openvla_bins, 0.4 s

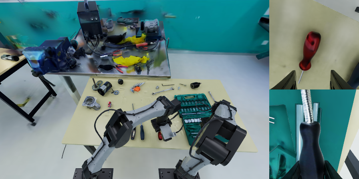R 417 256 757, 3 69 73, 13 72 -68, 28. L 152 242 768, 4 71 71, -93 28 -22, 43. Camera 809, -3 -68 -74

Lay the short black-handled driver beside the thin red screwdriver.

88 123 126 127 96 96 0 97 113 143 127 86 85 114
